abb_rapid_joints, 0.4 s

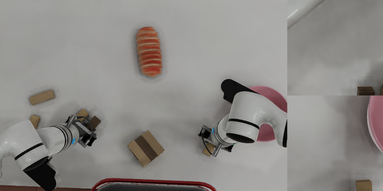R joints 48 92 -155 -91 55 67 102, 248 -160 40, 0 0 -100, -44 -90 0, 21. L joints -14 -94 138 103 -28 -60 -202, 271 167 42, 27 -20 -94, 60 80 1, 21. Camera 104 15 1061, 25 1 -97, 4 -100 0
T_ROB_R: MoveAbsJ [47.8,91.7,-154.8,-91.3,55.2,66.6,102.3], vmax, fine, tool0;
T_ROB_R: g_MoveTo 20.8;
T_ROB_L: MoveAbsJ [-14.1,-93.6,137.7,103.0,-28.0,-60.1,-201.6], vmax, fine, tool0;
T_ROB_L: g_MoveTo 20.8;

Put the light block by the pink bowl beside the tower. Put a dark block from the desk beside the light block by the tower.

T_ROB_R: g_MoveTo 0.0;
T_ROB_L: MoveAbsJ [-28.7,-102.6,135.2,95.5,-31.8,-66.9,-201.7], vmax, fine, tool0;
T_ROB_L: g_MoveTo 0.0;
